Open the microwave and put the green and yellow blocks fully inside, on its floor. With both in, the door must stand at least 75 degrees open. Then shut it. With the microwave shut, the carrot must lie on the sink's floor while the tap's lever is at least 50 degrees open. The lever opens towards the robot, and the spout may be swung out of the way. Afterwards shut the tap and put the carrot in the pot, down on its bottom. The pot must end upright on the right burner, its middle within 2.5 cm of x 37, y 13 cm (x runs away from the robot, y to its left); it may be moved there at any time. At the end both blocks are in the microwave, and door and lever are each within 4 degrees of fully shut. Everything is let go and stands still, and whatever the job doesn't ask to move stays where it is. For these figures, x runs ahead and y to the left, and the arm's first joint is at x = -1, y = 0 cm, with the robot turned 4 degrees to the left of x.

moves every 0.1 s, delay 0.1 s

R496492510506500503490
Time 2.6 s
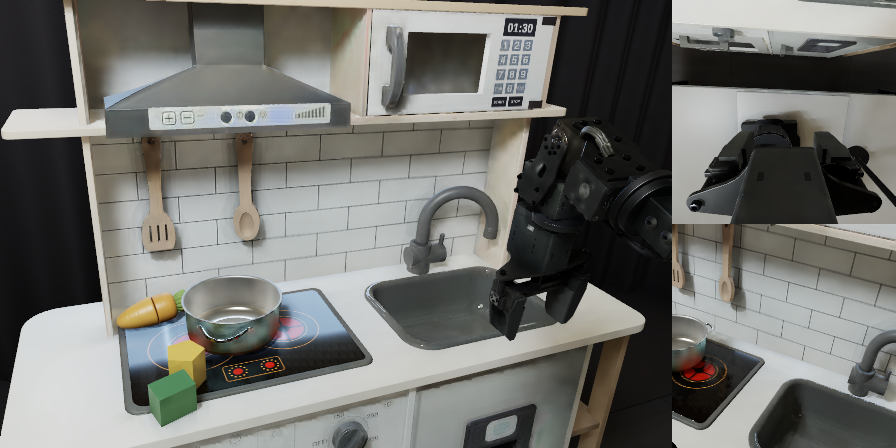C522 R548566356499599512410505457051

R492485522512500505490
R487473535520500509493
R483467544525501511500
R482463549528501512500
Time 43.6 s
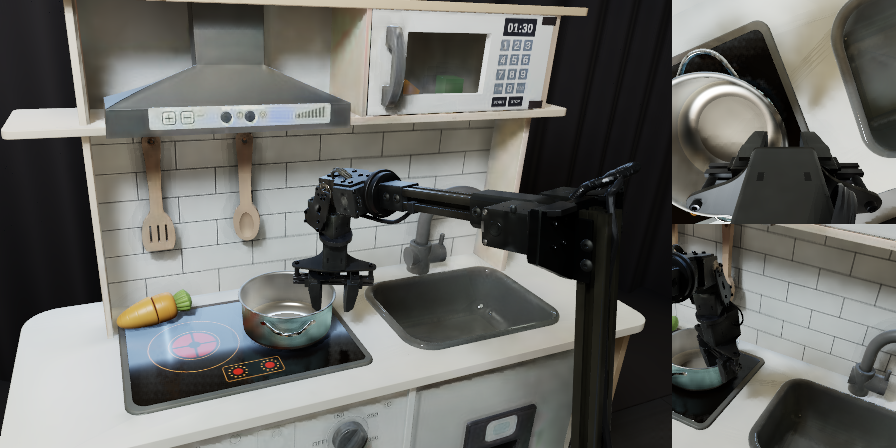C522 R505589404500598519400500500027

R482476493499505502500
R465481486498514505523
R451487480497520508523
R438493477496523510513
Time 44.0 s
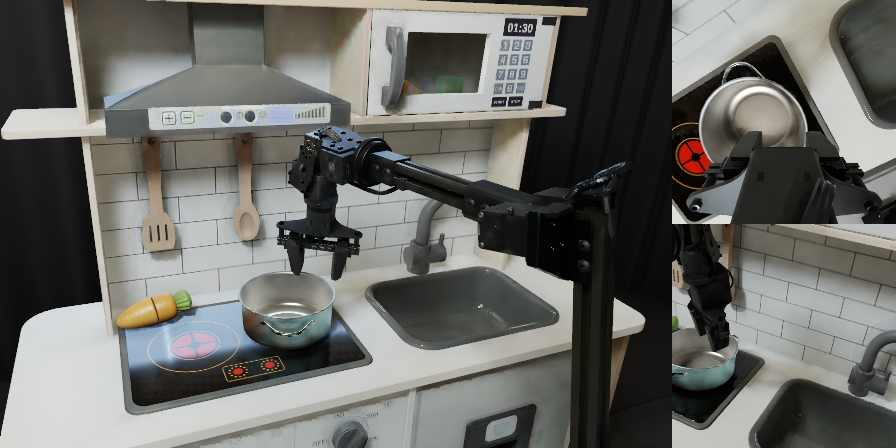C522 R494577401496598520403492521048

R433496478496525510500
R430506490498527512500
R430517499500528515500
R439526508501525514500
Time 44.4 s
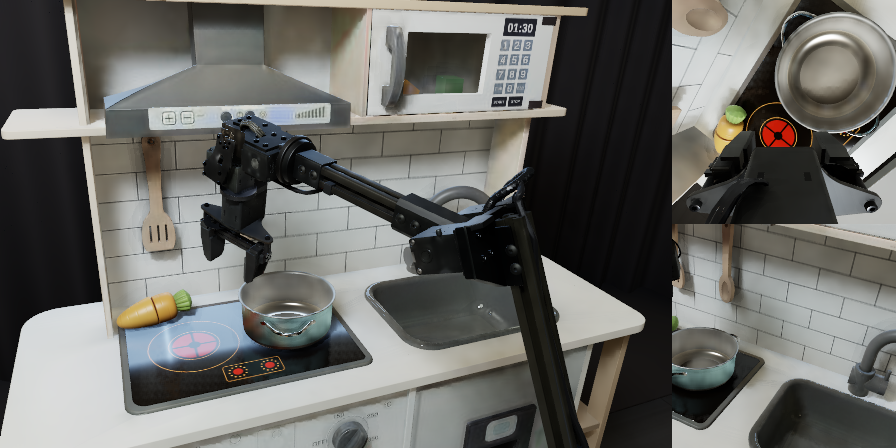C522 R472576398487597522420477555049

R446528512502522512500
R463522509501515508500
R477517505501508504500
R489508502501504502500
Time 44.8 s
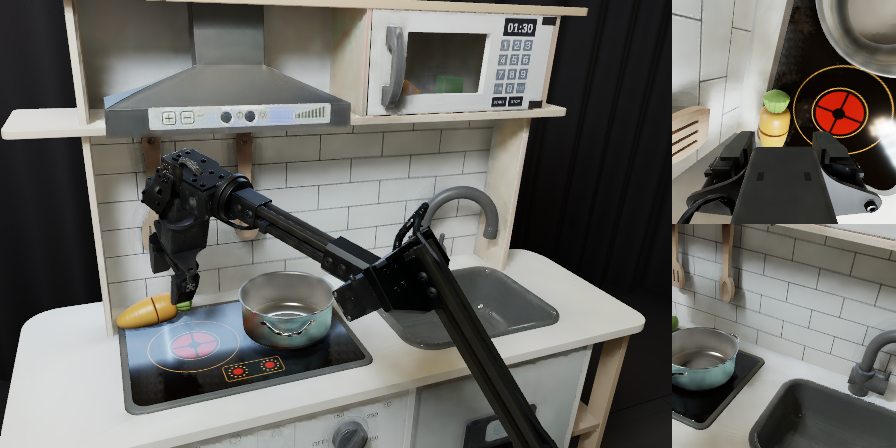C522 R455584401480594526443467575049

R495503500
R498500499
R498500499
R498500499
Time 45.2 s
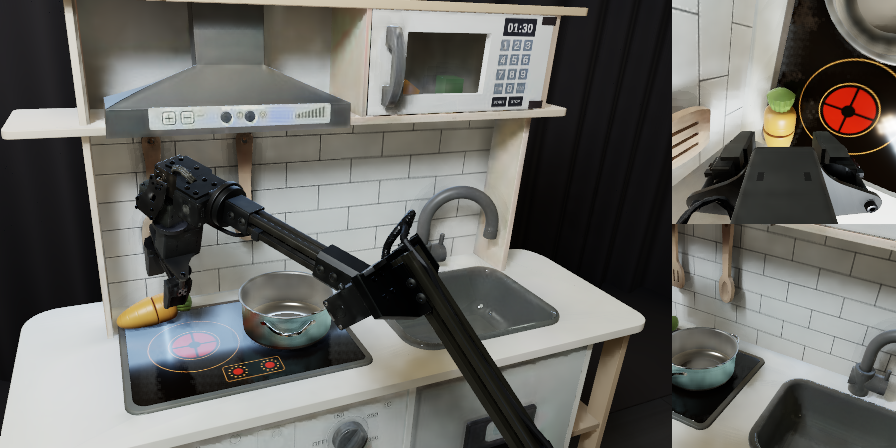C522 R453585402479594527445466576049

R497499499
R498498500
hold
hold
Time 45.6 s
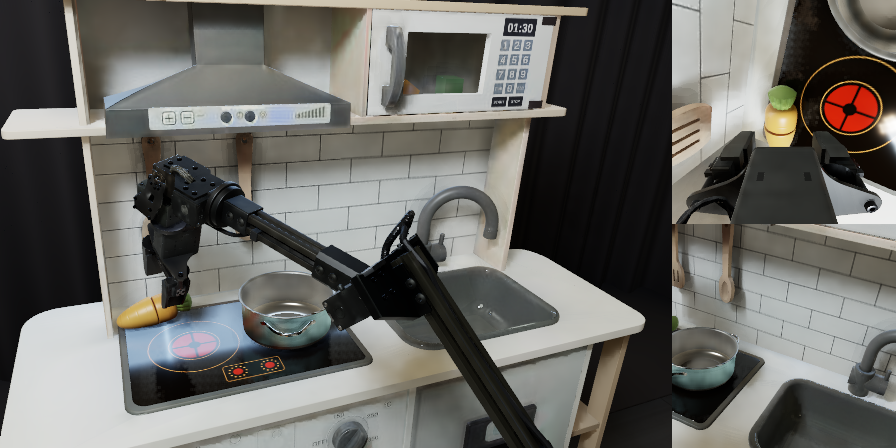C522 R452585401479594528445465576049

hold
hold
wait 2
R498512504
R495525508
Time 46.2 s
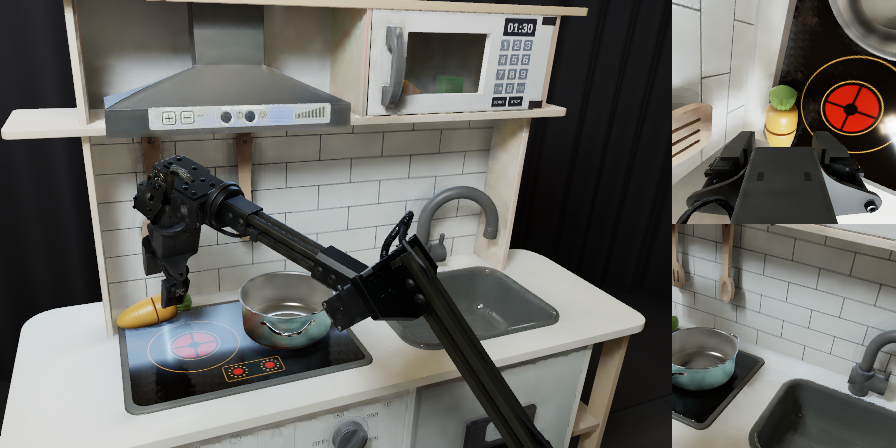C522 R452585402478593528445464576049

R496530510
R498531511
R500518508499502499473
R501507504500501500473
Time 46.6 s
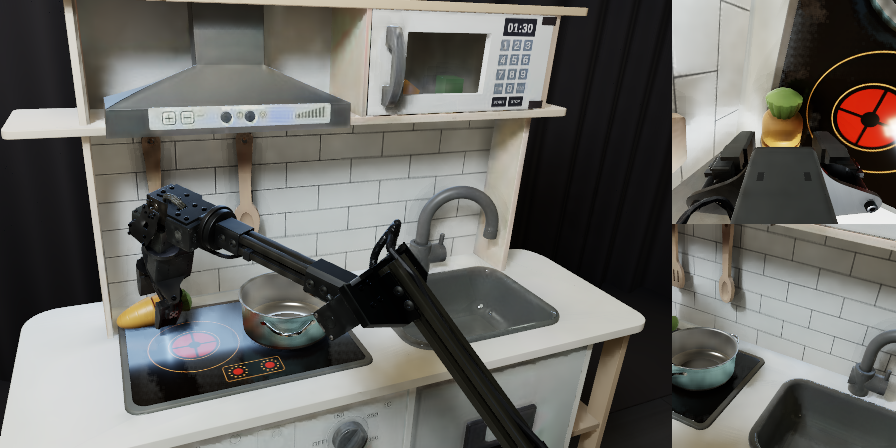C522 R449594403478593528444464575044

R502502504500501500484
R502500504500501500487
R503500503500501500487
R503502503500501499487
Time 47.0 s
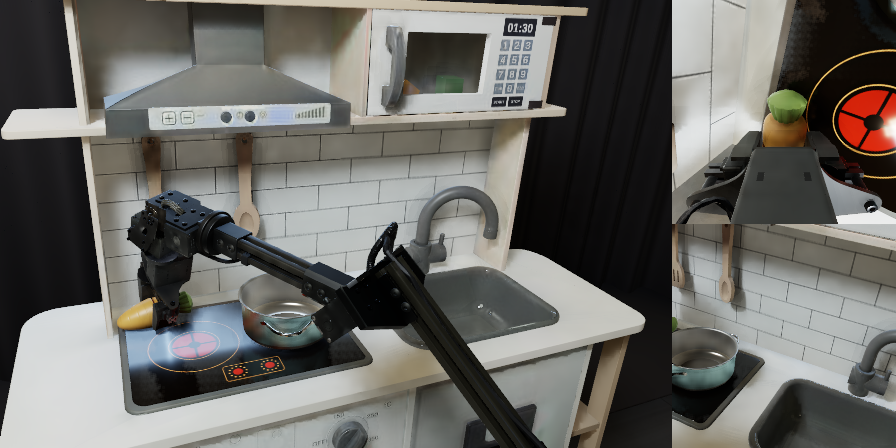C522 R449595404478593529445464575037

R502501503
R501500503
R501502502
R502502501
hold
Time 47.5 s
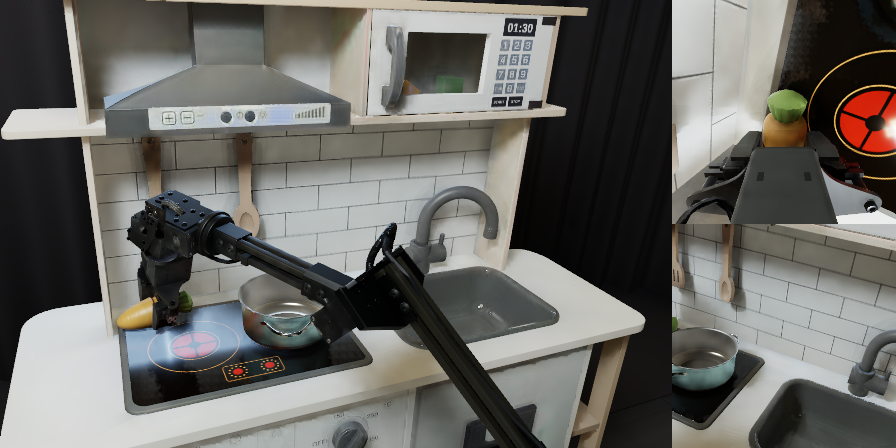C522 R449595404478593529445464575037

hold
R506485501
R512471501500500501490
R521468497501496501490
R525468493502492501490
R532463488504487500490
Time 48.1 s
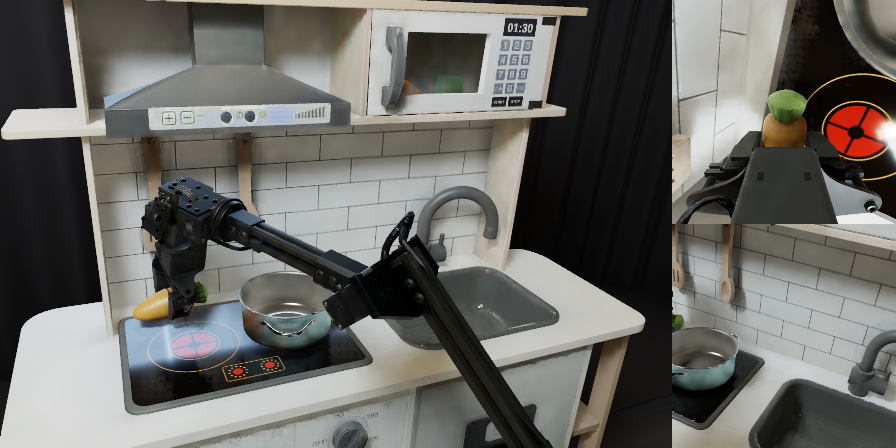C522 R457590404481594528441467574037

R536464485505484500490
R545462483506481500490
R552459482507478500490
R557463488508477500490
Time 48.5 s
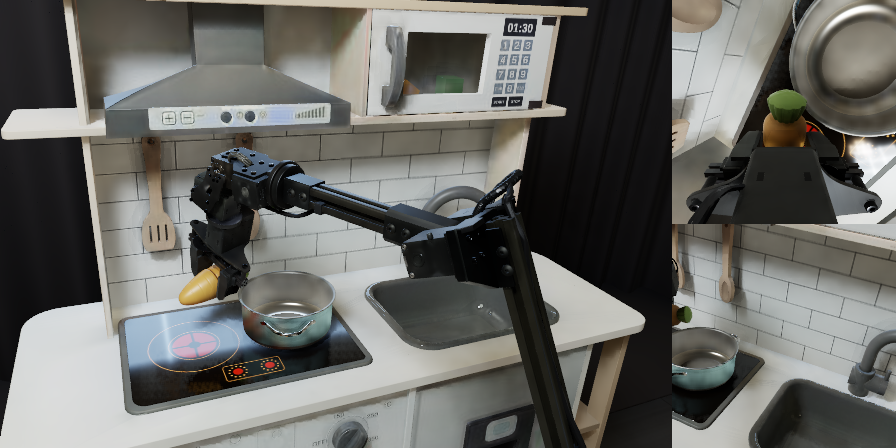C522 R474579398479594527422467552037

R560469495508477500490
R562485505502479496490
R562497513497482493490
R559513524495484491490
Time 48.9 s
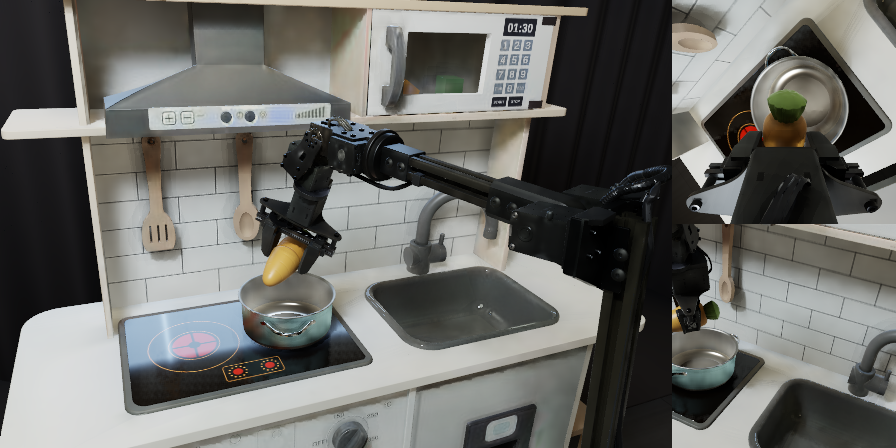C522 R494573399474594525408469524036

R555523530494485491490
R553526532493486491490
R552528533493485490490
R552529533494485490490
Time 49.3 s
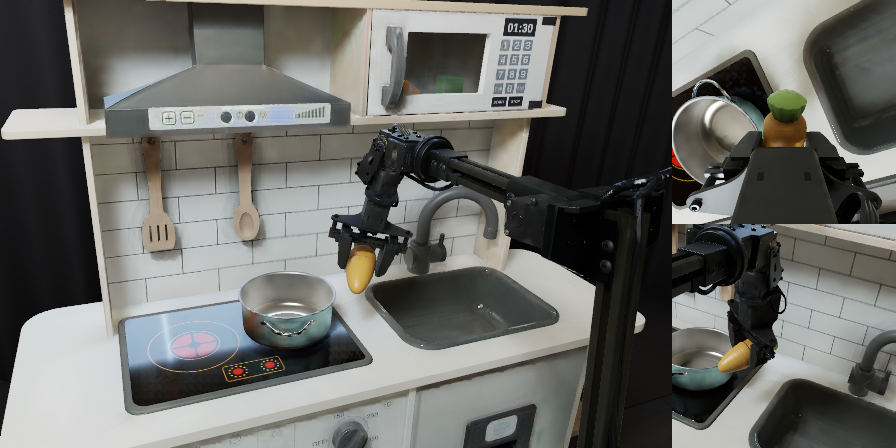C522 R518582412485598511401485499036

R553528533494485490490
R548527529494486491490
R543526526494488492490
R530531517496491494490
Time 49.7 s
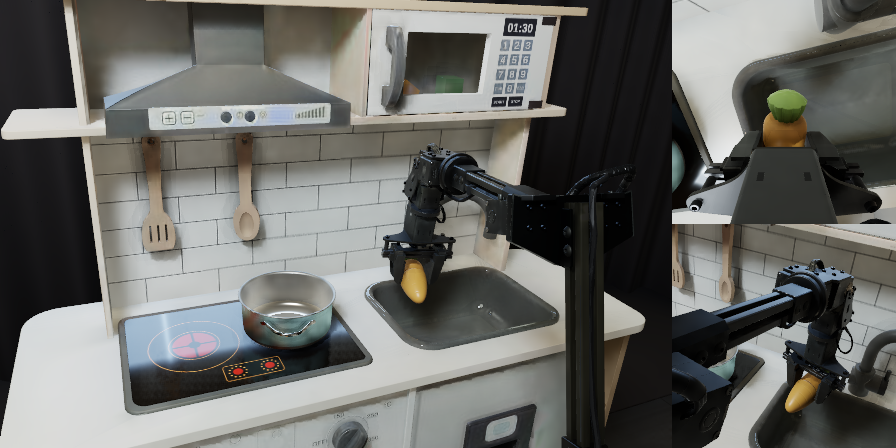C522 R535591424495600504402495481036

R519535511497494497490
R507537505498497499490
R501539501
R499531499
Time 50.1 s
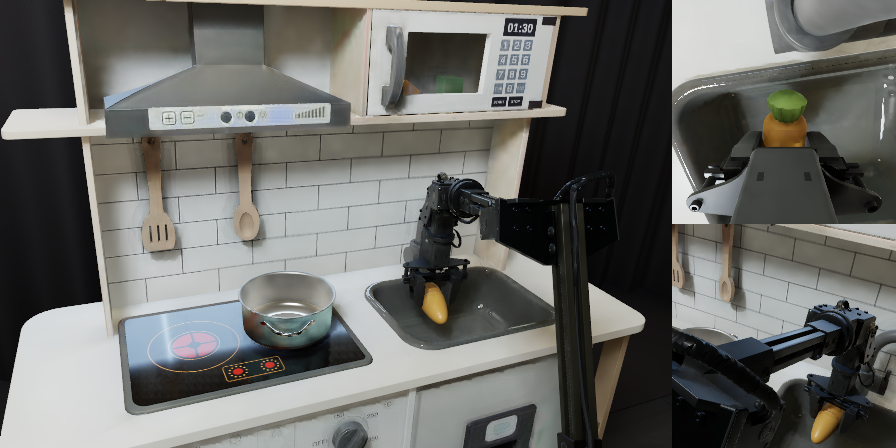C522 R541604428499600500403499476036

R499521499
R499509500
R498503500
R498500501
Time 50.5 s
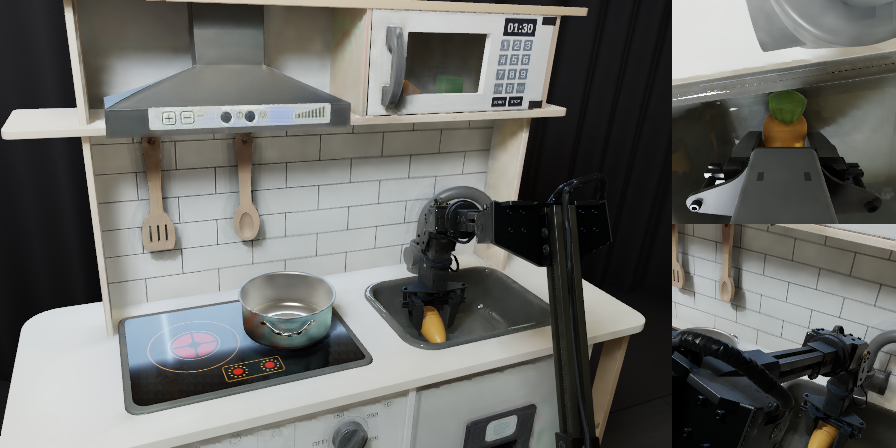C522 R542611427499600499403499476036

R498499501
R498499502
R498500501
R498499501
R498499501
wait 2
R499500501501499500514
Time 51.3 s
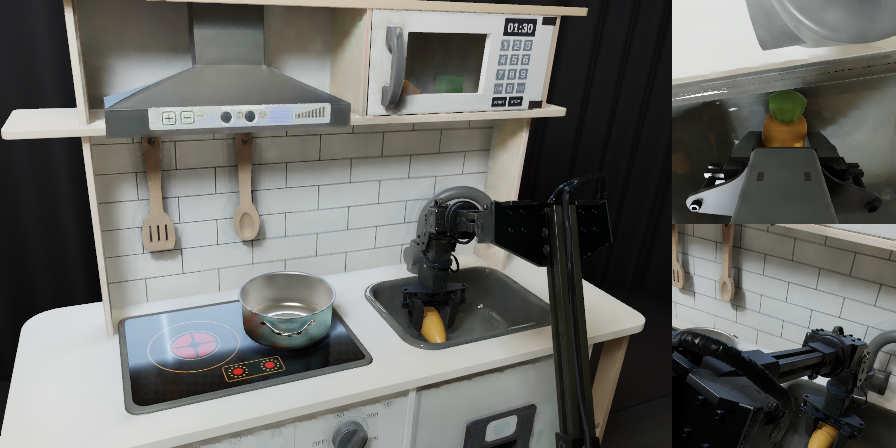C522 R542612427499600499403499476036

R500500501501499500513
R500500500500500500510
R500500498
hold
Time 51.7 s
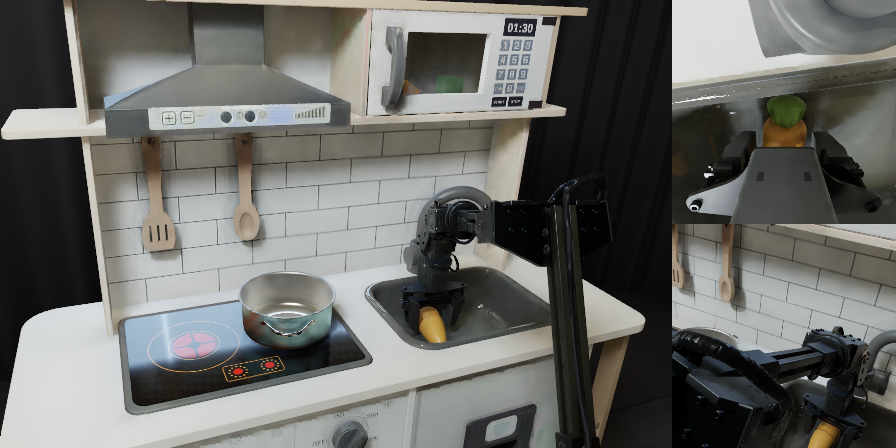C522 R542612428499600501403499475048

hold
R500485500
R500471500501500500500
R503464498505500502500
R506461497508500503500
R511463495517499506474
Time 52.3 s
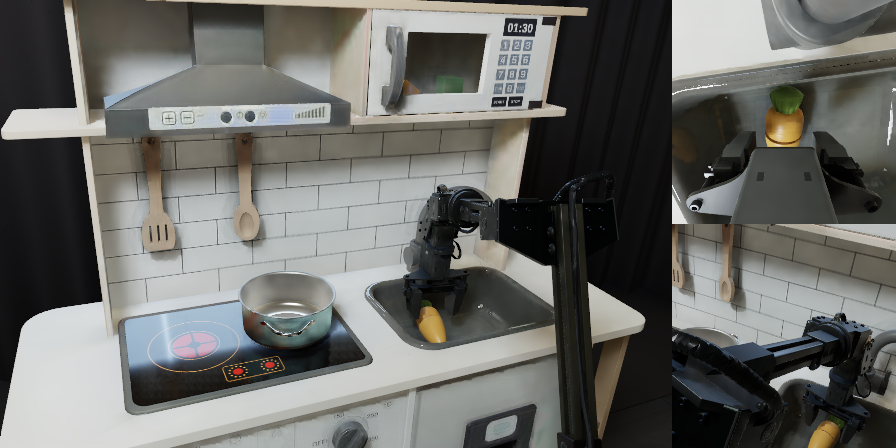C522 R542604428499600503403499474048

R518467495526500508474
R522468494530501509484
R523467494530500509500
R520470500530501509500
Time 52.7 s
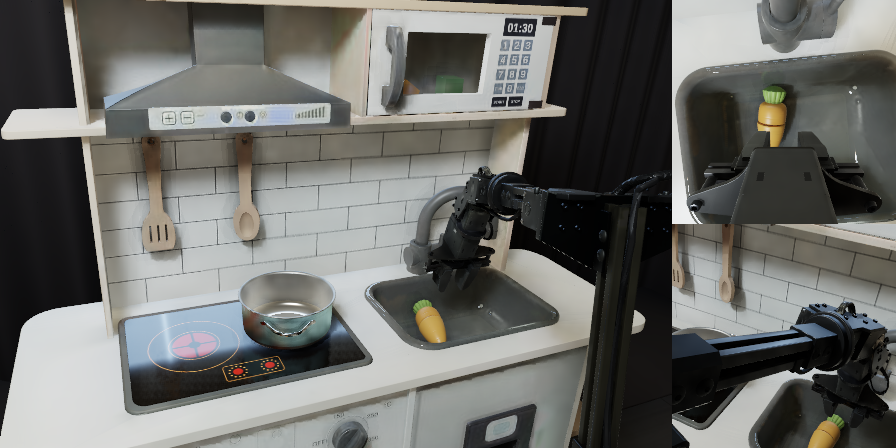C522 R547593426487593535405498470023

R519473505529502509500
R513481515528501508500
R510487524528502508500
R505493527524502507500
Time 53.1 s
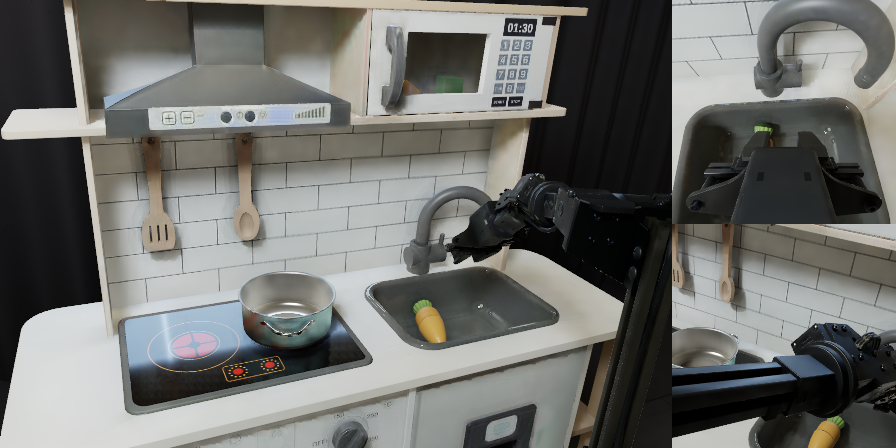C522 R551583431475567570406499467023

R503496527519502506500
R497502528514501505500
R494504529512500504500
R492508526506500503500
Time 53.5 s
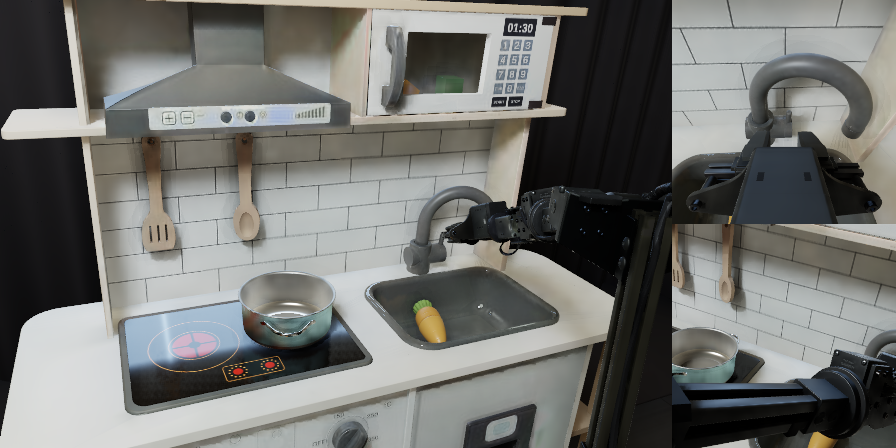C522 R551580442470542586406501467023

R492511523
R493508513
R494504505
R497501501
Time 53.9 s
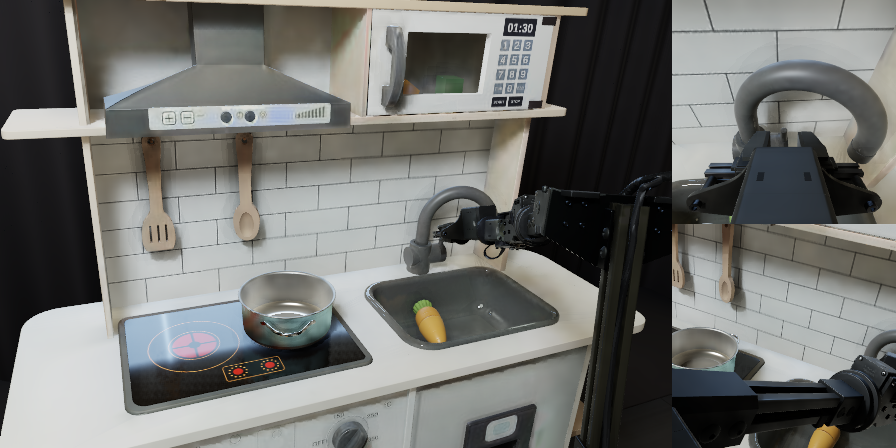C522 R550583449470539587405500468023

R498499501
R498499501
R498499501
hold
hold
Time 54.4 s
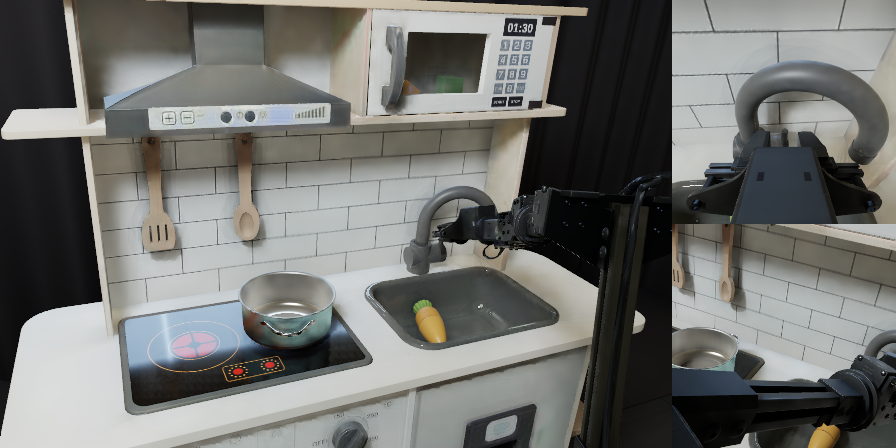C522 R549582449470538587405500468023

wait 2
R498504507
R495507515
R494510518499499499500
R493512517
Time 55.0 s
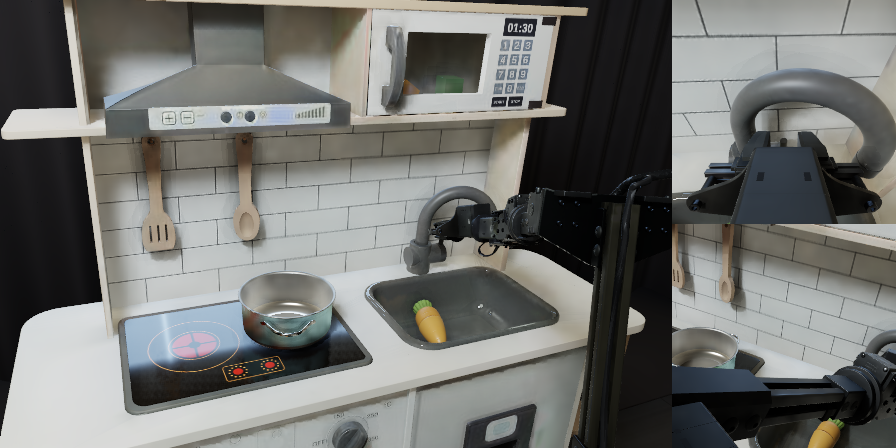C522 R548584454470538588405500468023

R496508510499500499495
R499505503499500500495
R499501500499500500495
R500500500499500500495
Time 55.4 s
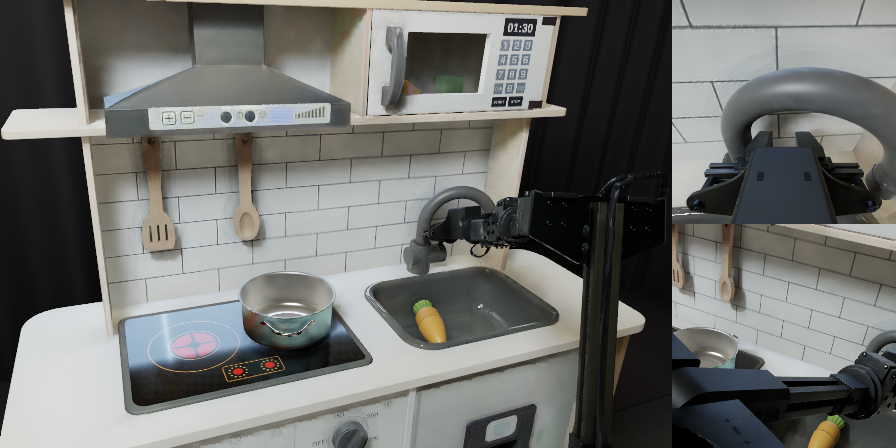C522 R547586456471539587405500468018

R500500499500500500495
R500501499500500500495
R500501500500499499495
R500499500500500500495
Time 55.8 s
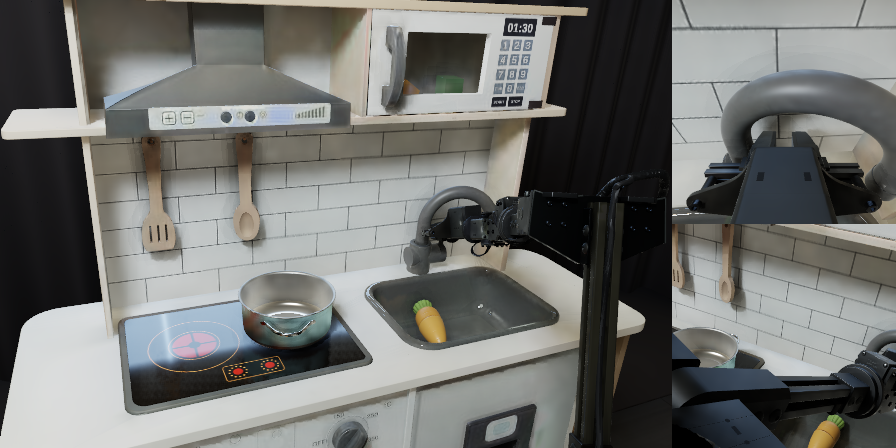C522 R547585456471539587405500468011

R500501499500500500495
R500500499500500500495
R500499500500500500495
R500499500500500500495
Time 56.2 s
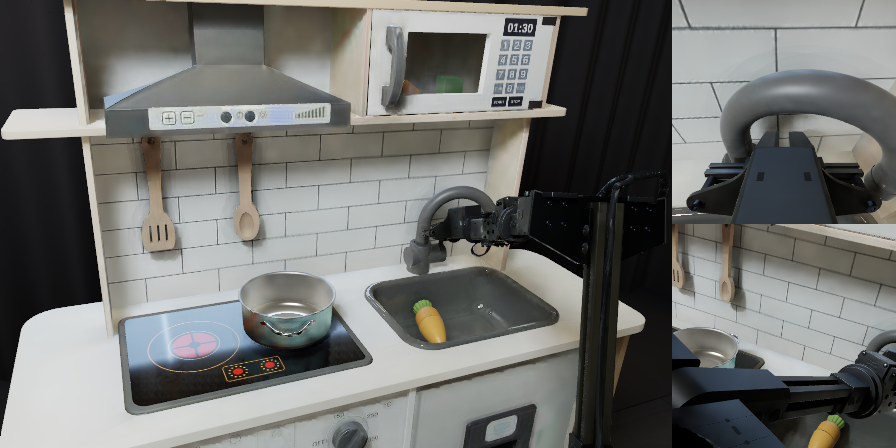C522 R547585457471539587405501468007

R500500500500500500508
R504501493
R509502487500501501500
R511506486
R510511486
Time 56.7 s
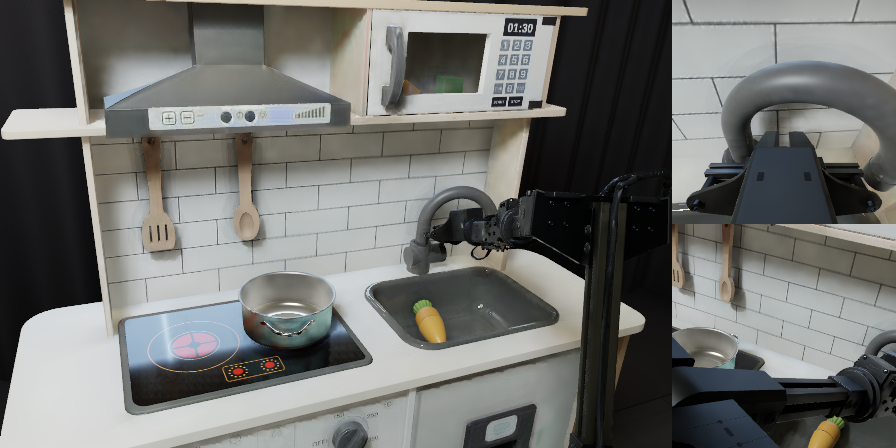C522 R548586454472538588405500469008

R508515487
R507518489
R507522491
R506524492497500500500
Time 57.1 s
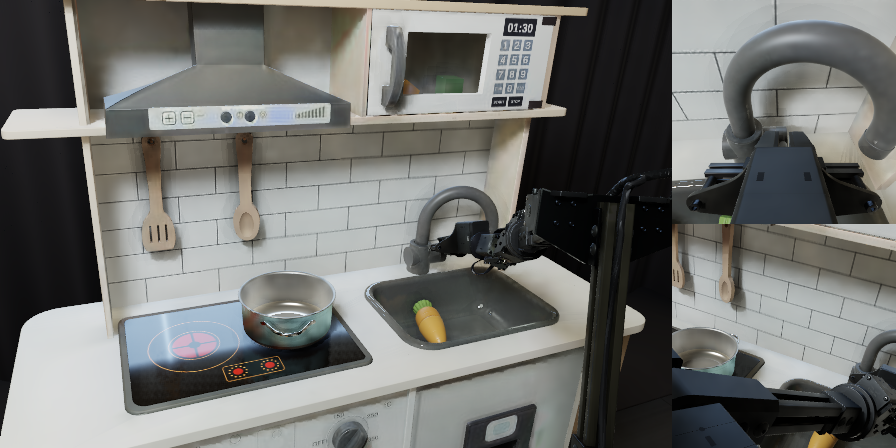C522 R549589451471536589405502469008

R505516494497500501500
R505512496497501500500
R504511497
R504511497
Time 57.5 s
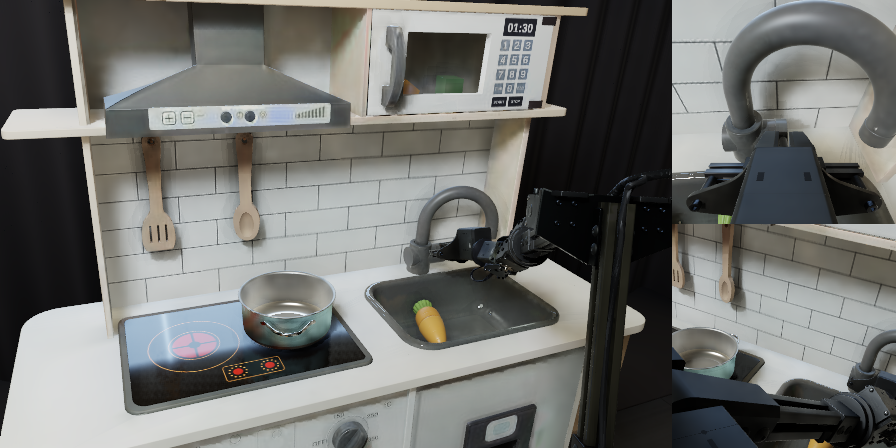C522 R550590450471536589405501468008

R504510497
R503510497
R503508497
R502506498
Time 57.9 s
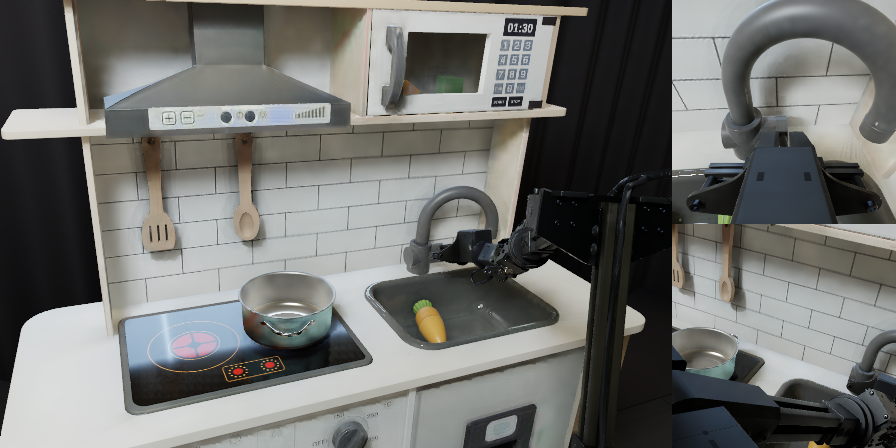C522 R550592450471536588405500468008

R501503499
R501502500
R501502500
R501501500
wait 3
R500488501
R500475502502500499500
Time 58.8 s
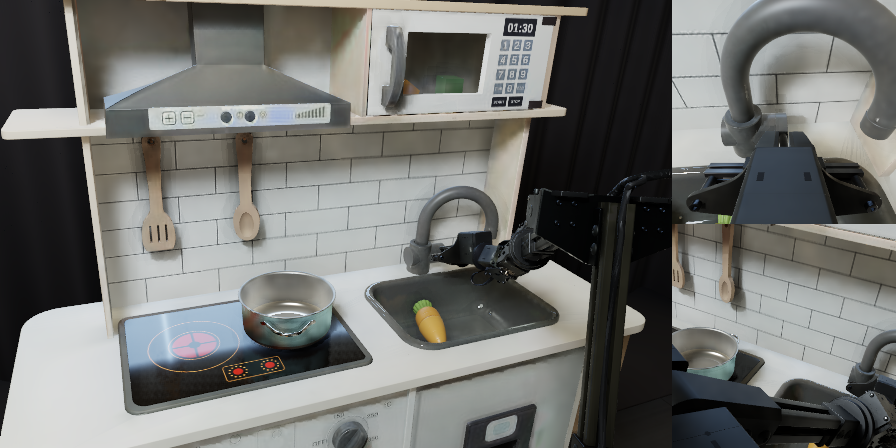C522 R550592449470537588405500468008

R500469505503500499500
R498465505504500499500
R496469507505500500500
R494472507505500500500
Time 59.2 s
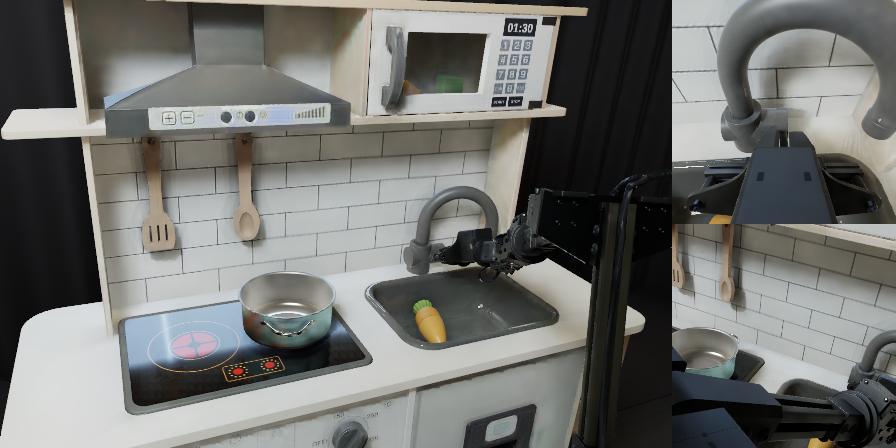C522 R550593449470544585406499467008

R492475509505500501500
R492476512505500501500
R492477516506500501500
R491479519506500501500
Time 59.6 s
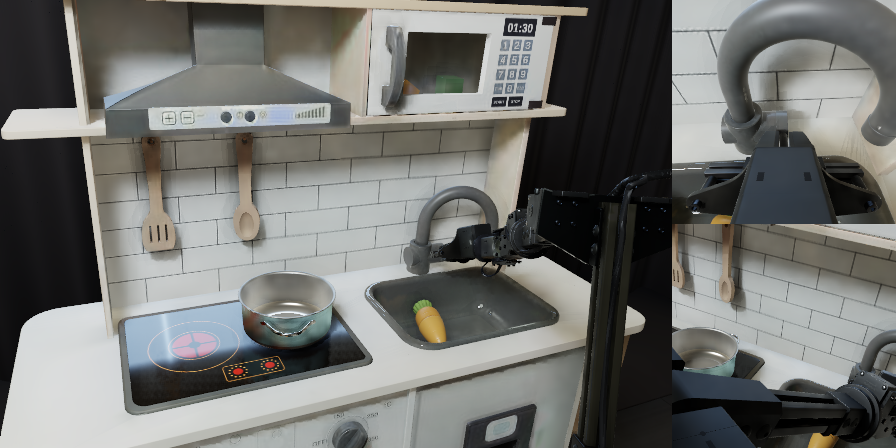C522 R549589451470544585406501467008

R492484518505501501500
R491490517505500500500
R493492512504500500500
R495493507
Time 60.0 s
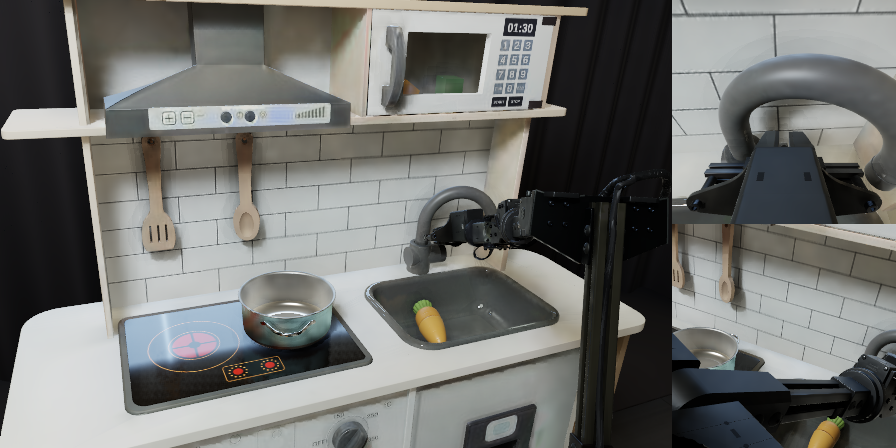C522 R547587456470540586406500467008

R496492504
R496492504
R496491504
R496492504
